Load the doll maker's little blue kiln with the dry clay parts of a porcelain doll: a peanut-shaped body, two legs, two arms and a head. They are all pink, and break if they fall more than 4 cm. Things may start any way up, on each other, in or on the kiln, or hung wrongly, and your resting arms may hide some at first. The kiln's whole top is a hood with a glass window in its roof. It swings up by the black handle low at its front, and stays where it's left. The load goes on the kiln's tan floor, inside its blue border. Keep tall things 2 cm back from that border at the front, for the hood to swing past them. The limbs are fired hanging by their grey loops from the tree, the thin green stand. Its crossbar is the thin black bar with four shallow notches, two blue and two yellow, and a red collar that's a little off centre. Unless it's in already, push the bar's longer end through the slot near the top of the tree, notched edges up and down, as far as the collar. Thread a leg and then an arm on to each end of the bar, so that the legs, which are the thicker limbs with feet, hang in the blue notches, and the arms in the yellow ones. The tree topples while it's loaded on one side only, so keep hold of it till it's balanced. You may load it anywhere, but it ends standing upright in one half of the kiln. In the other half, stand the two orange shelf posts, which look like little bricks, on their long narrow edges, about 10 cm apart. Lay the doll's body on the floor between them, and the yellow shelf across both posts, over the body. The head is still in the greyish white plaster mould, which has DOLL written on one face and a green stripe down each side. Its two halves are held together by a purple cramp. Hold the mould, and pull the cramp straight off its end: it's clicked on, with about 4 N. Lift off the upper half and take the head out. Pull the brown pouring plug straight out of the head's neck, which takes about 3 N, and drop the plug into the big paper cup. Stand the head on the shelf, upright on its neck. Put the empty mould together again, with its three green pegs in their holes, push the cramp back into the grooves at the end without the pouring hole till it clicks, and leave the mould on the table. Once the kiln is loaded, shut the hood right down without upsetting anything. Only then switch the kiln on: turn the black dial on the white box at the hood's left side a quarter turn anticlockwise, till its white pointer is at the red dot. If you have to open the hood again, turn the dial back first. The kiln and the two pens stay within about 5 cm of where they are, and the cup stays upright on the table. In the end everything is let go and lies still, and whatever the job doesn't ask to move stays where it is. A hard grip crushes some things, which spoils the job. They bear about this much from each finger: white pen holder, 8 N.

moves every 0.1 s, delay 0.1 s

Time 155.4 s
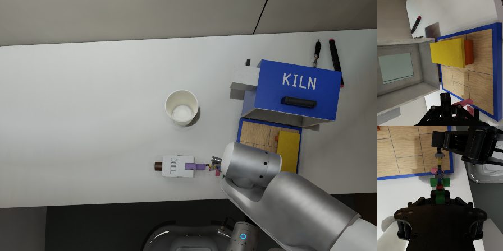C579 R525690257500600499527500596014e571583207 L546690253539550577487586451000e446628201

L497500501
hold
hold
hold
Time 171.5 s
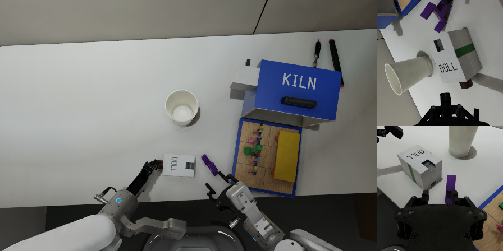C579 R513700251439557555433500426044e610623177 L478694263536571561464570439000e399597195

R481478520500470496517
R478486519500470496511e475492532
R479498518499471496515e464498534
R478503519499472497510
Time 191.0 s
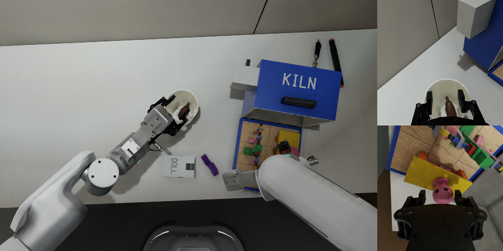C579 R561688263530593522530513405049e592588200 L493680297556543570569522431043e408621194

R475479471507516525490 L499480488520507524500
R475486470507517526490 L500481488520508524500
R476493469506518527491 L500484487520509523500
R475496470506518527500 L499485488521509523500
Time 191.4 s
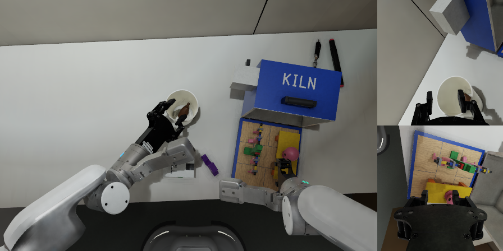C579 R550680252500596529497529404039e609592188 L492673293549540577546564438043e404614194

R475503476506518527494 L498489487521509523500
R475510480506518527500 L499490487521510522500
R475520487505518527494 L498493488521511521500e494493498
R473527492505518527500 L498494488521512521500e495494498
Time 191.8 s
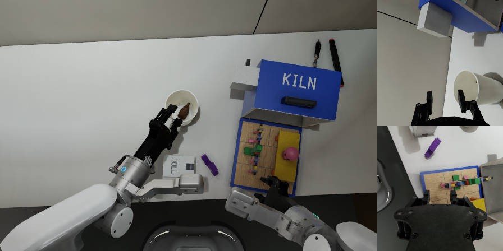C579 R539682246472586543460530414033e619608173 L491668288549531582511591459043e401609194

R473536499505519526500 L497498488521512520500
R472542503504518526500 L498499488522513520500
R472545507504518526500 L497502488521514520506
R473545508505518526500 L496502488520515520506
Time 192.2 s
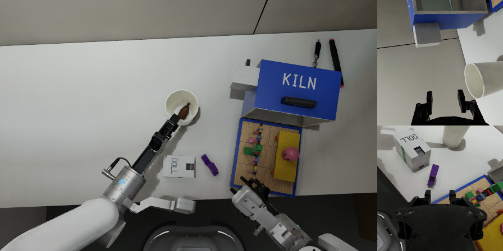C579 R527695250455566561429515431031e617622166 L491667283557520579478597491045e400606195

R478538504503514520500 L495504490520515519508
R484530502501510514500 L495504490520516519505
R491515503501505508500e488519494 L496507489519518519506
R497507500e495509495 L497507490519519519500
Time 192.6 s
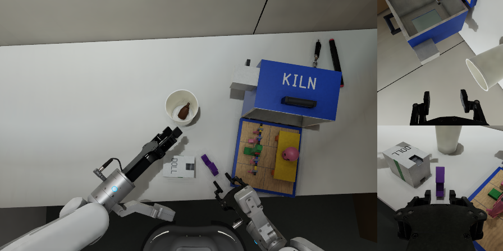C579 R520706251451553570418500443031e611633165 L490668278571516569454584528053e400602196

L497510490518519519506e500496500
L497511489517520519500e498499499
L494513490515520518506
L495514490515521519500
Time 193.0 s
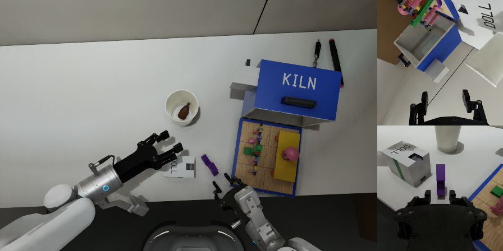C579 R520706251451552570418500443031e610635164 L489673273584522550448559562060e401599197

L496516490514521520506
L497517490513522520500e505499504
L496520490512523520506e505503503
L496520492511521519500
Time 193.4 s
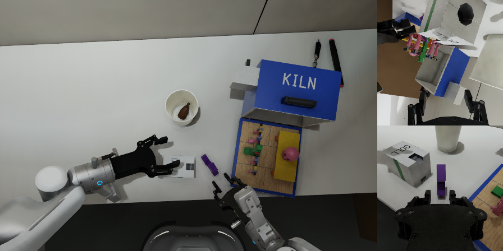C579 R520706252451552570418500443031e610635164 L488680268587541527460529587066e406596200

L498523490510522521500
L497524490509523522500
L496524491508522521500e517501508
L496525490508522521500e514504506
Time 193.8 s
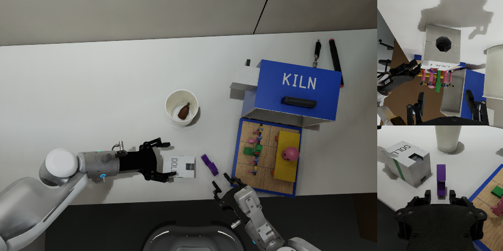C579 R520706252451552570418500443031e610635164 L486691263575566506486507599069e413594204

L500517493506516514500
L502511494504512510500
L498507497502506506500
L499502499e497504499
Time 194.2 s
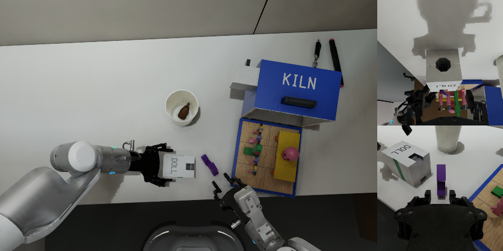C579 R520706252451552570418500443031e610635164 L486696261565576498503500600069e417595206

L498501500e495505498
hold
hold
L500501498
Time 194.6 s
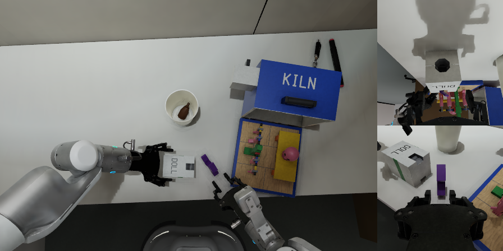C579 R520706252451552570418500443031e609636164 L486696261564577498503500600069e417596206

hold
R497503505 L504506499
R494505510500499499500 L508510499
R490508515 L513516499
R488511519500499499500 L516518500e508523499
R489510515 L515516499e506522498
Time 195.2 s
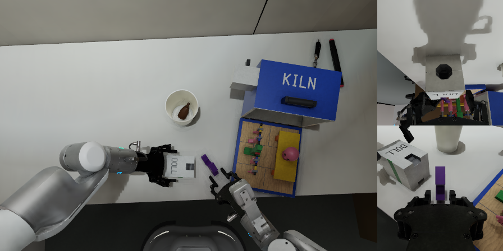C579 R516710257452553570418500443031e605638167 L490702261563578498504499600069e420600207

R491508511 L513512499
R495505505499499499476 L507507500500500499476
R498501502500499500476 L503502500500500499476
R500499500500500500486 L501500500500500500484
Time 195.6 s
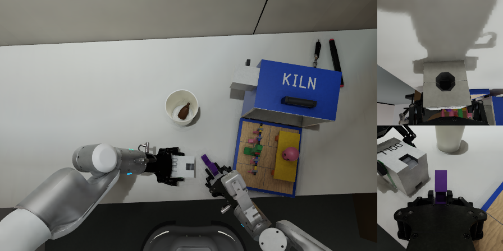C579 R514712260451553569418501442015e602639170 L493706260564577498503500600058e422605206

R500500499500500500492 L501499500500500500488
R499500499500500500492 L501499500500500500488
R499500499500500500492 L501499500500500500488
R499494499498495497490
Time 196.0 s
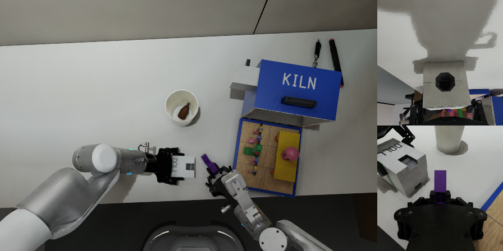C579 R514712260452554569418501442015e602638171 L493706260564577498503500600058e422605206

R499487499496491494490
R502487503495485490490
R501493502493479486490
R503496505493477483490
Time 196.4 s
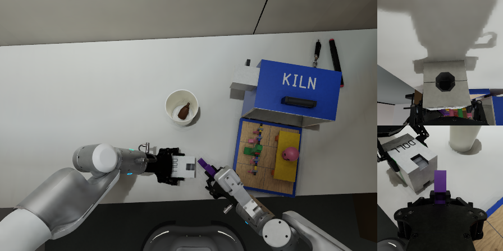C579 R513710257446567551434505425015e603632177 L493705260564577498503500600058e422605206

R503496507493477483490
R501495507493477484490
R501495508493476484490
R500496509493477484490
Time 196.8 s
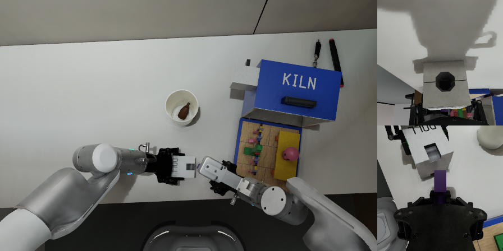C579 R514710257451584522467506406015e596622189 L493705260564577498503500600058e422605206

R499497509493478484490e461479533
R500498508494482486490
R499498507496486490490
R500499505499492494490
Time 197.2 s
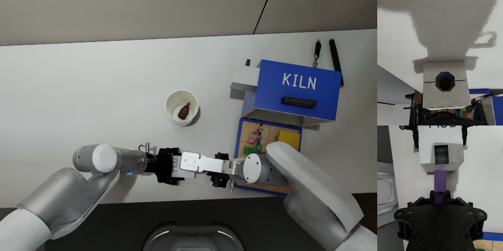C579 R513710259464593502495500400015e584616200 L493705260564577498503500600058e422605206

R501499504
hold
hold
hold
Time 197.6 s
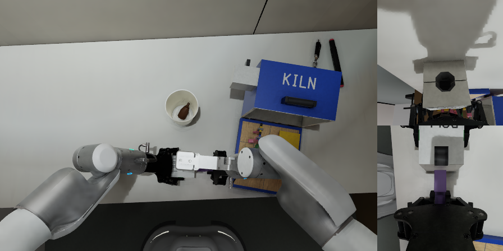C579 R513709260466594502497501400015e581614202 L493705260564577498503500600058e422605206

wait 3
R498500500500500501490
R497500500
R496499500500501501490
R495499500501501502490
R494499499
R494500499
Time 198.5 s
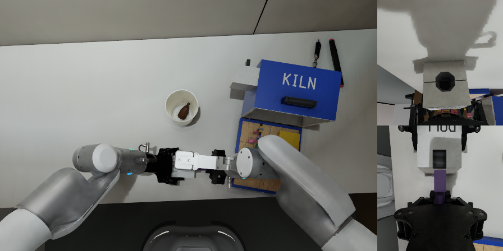C579 R512709260465594503497502400015e581614202 L493705260564577498503500600058e422605206

R495500498
R496500497
R496500500
R497500504
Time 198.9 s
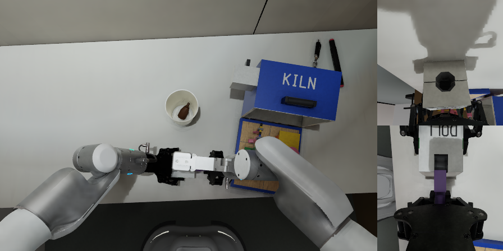C579 R511709260465594503496502400015e580615202 L493705260564577498503500600058e422605206

R496500502
R496500499
R495500498
R493500498
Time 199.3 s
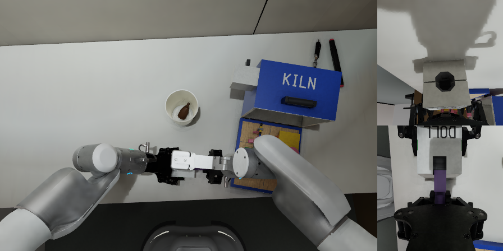C579 R510709260465594503496502400015e579615202 L493705260564577498503500600058e422605206

R492499499
R493500499
R492500499
R490500499
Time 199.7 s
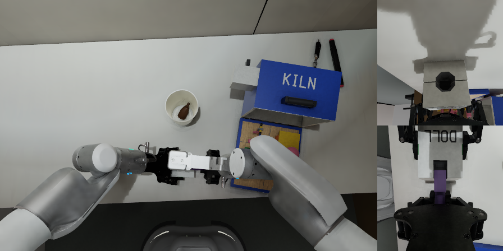C579 R508709260465594503496502400015e578615202 L493705261564577498503500600058e422605206

R490500499
R492500500
R493500500
R493500500
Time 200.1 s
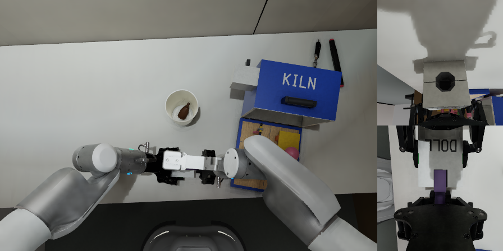C579 R505709260465594503496502400015e576615203 L493705261564577498503500600058e422605206

R492500499
R493499499
R500500500500500500490 L502500499
L502500499
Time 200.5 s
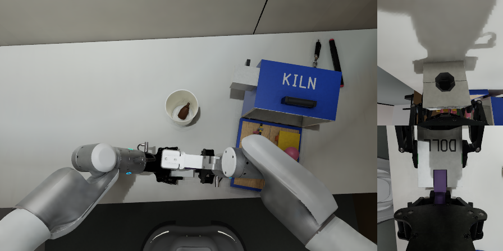C579 R505709260465594503496502400016e575615203 L492706261564577498503500600058e422605206

L502500499
L502500499
R499500500500500500516 L502500499500500499514
R499500500500500500516 L502500499500500499513
R499500500500500500512 L500500499500500500511
L497501501
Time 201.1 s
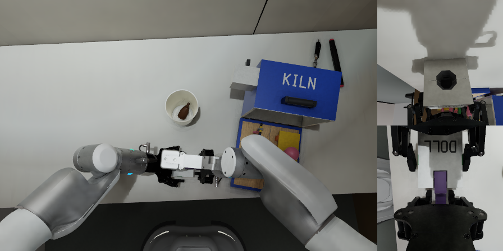C579 R505709260465594503496502400030e575615203 L494705260565576498504500600069e422605206

L497501501
L498500501
L498500501
L491491501
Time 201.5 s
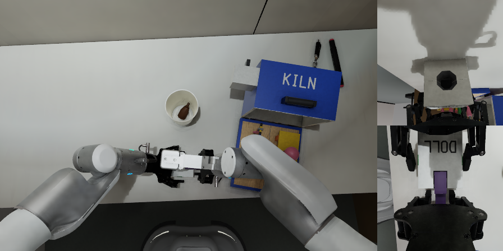C579 R505709260465594503496502400030e575615203 L494705260565576498503500600070e420604206

L484482501
R504488499 L481478502
R509477499 L483479501
R517460504501500501500 L490480500
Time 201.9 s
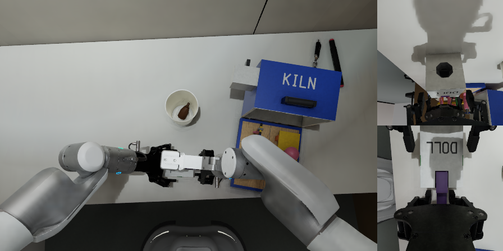C579 R506706260466594503496501400030e579612203 L487698261565576498503500600070e416599205

R521449508503501501500 L497480500
R524441514505502502500 L501473499
R525440515505501503500 L501466500
R527439517506502502500 L501469501
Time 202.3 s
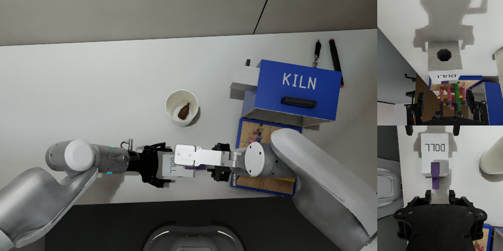C579 R515684264464593507495506400030e590602201 L486688260564577498503500600070e412593204

R527439517506502502500 L501477501e491491495
R527438517506502502500 L501488499e494498497
R528439518506502502500e519480488 L502495500
R532443521507502503500e519484487
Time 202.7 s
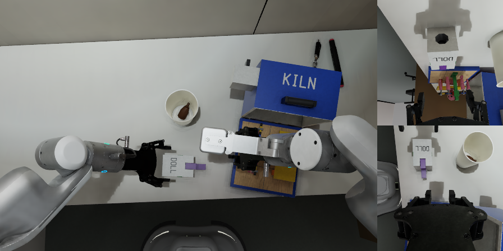C579 R526660270462591515492513401030e599593197 L486682261564576498503500600070e409590203

R537449523508502503500
R548467528510503503500
R554482532511504504500
R555500530510505504500
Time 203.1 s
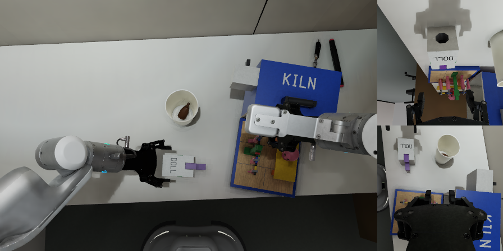C579 R544646281457586528489525404030e606589192 L486682261564576498503500600070e409590203

R550509527509504503500
R537512519506503502500
R526508513504502502500
R513504506
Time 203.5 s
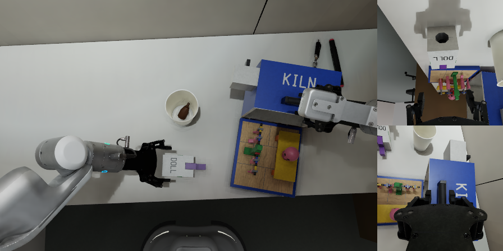C579 R558649290455581538484534407030e610592188 L486682261565576498503500600070e409590203

R506501502
hold
hold
R498507504
R494514508
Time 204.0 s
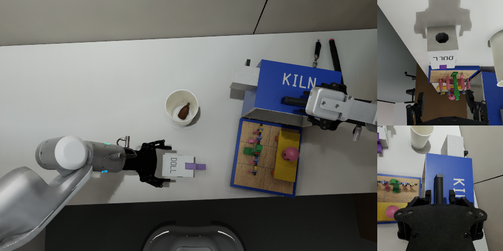C579 R560650291455581539483535408030e609593189 L486682261565576498503500600070e409590203

R491517507500501500493
R492516506499501499493
R496510503499500499486
R499504501500500500489
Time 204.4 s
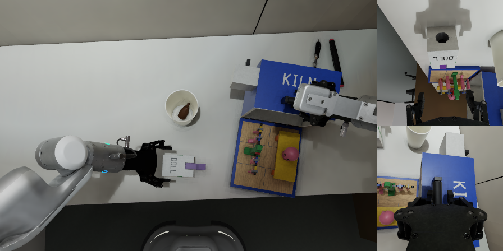C579 R557655294456581539483535408020e607595191 L486682261564576498503500600070e409590203

R501501500500500500493
hold
hold
hold
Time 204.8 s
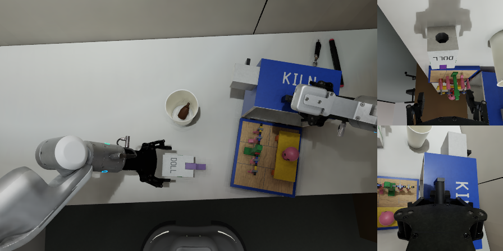C579 R557656294456581539483535408015e608595190 L486682261564576498503500600070e409590203

hold
R498500487504500500500
R495501473508500499500
R491507457510498499500
R489511449512498499500
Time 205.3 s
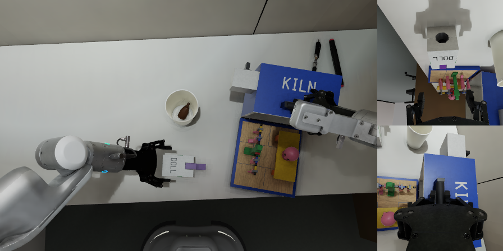C579 R556655286457576548483546413015e615596181 L486682261564576498503500600070e409590203

R489517446513498499500
R489522446512498498500
R489529448511498498500
R489534450511498499500
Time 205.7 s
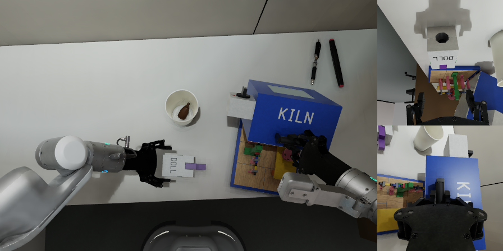C579 R552661268458565564485565425014e625598164 L486682261564576498503500600070e409590203

R490539452511498499500
R490543454511498498500
R491548457510498498500
R492551460510498499500
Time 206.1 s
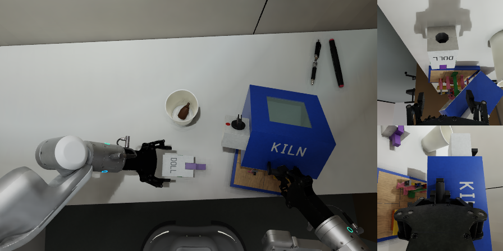C579 R549674253458550576489580441014e628603156 L486682261564576498503500600070e409590203

R493553466510499499500e494528502
R494555470510499498500e490535506
R496551478509499498500
R497546484508499498500
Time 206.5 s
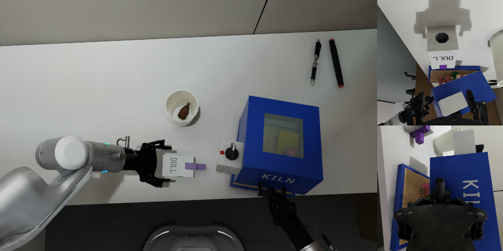C579 R548693243458536583491590456014e625613157 L486682261564576498503500600070e409590203

R498537489507499498500
R498531492505499499500
R498524495504499499500
R498520496504499499500
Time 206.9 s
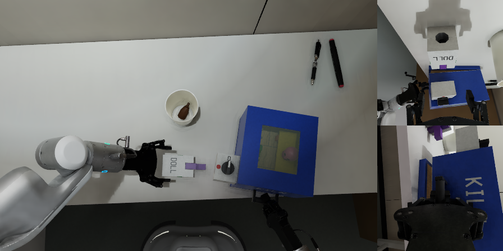C579 R547705240457529586493594465014e620622160 L486682261564576498503500600070e409590203

R498511497502500500516
R498505497499500500516
R498502498499500500511
hold
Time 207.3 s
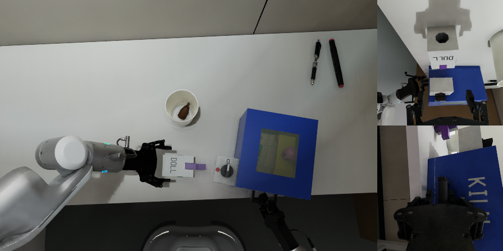C579 R547708240457527586494594467029e618625161 L486682261564576498503500600070e409590203

hold
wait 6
R503494488498498498500
R507489476496497496500
R500484482490492488500
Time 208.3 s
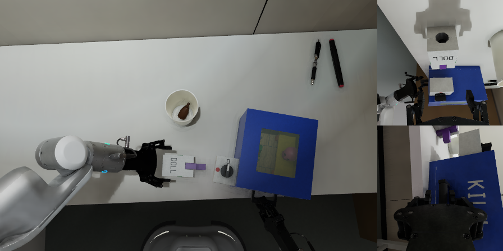C579 R548706235456531584497593464030e621621160 L486682261564576498503500600070e409590203

R487481492485487482500
R481470503485485481500
R480472505485485481500
R480471508486485481500
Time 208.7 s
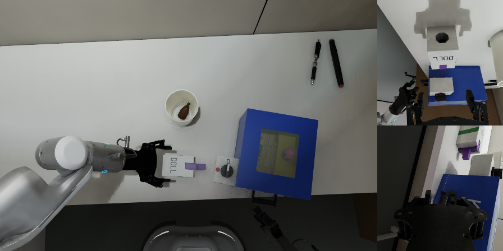C579 R541701230454565561532576444030e625609161 L486682261564576498503500600070e409590203

R479471509486485480500
R476469512489484480495
R474469514490483479495
R476471518493483477500
